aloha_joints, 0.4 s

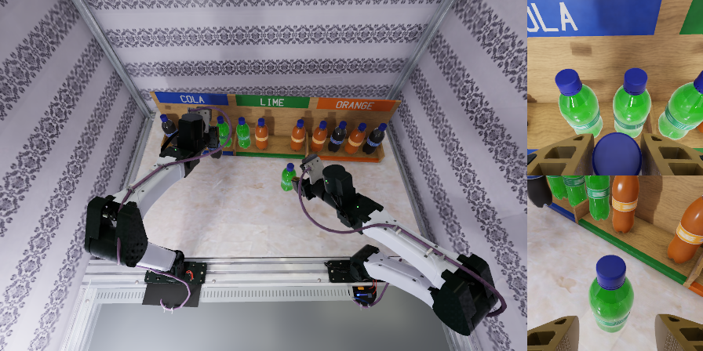R joints 34 57 33 -4 1 -1, 279 -118 171, 73 48 -48, 56 -83 3, 48. L joints -14 86 62 -4 -10 -6, 452 203 208, 87 -7 -48, -9 -100 -1, 29. Camera -104 1 848, 49 1 -87, 0 -100 -1
[-0.248, 1.509, 1.077, -0.070, -0.168, -0.097, 0.30, 0.594, 0.995, 0.570, -0.071, 0.017, -0.022, 0.50]

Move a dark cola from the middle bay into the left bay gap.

[-0.049, 1.420, 1.015, 0.037, -0.035, -0.027, 0.00, 0.597, 1.009, 0.577, -0.021, -0.004, -0.005, 0.51]
